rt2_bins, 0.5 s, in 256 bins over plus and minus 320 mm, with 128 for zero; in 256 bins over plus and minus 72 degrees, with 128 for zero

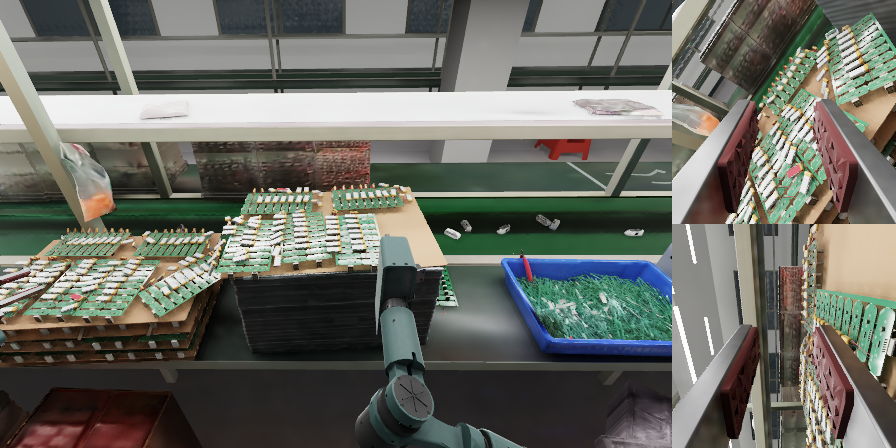R 618 -87 347, 100 -4 -4, -4 0 -100, 23. L 540 518 343, 91 -26 -33, -42 -58 -69, 24. Base. Camera 157 1 715, 83 1 -56, 0 -100 -1

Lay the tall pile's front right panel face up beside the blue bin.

0 125 143 106 129 123 137 186 128 128 128 128 128 128 185 128 128 128
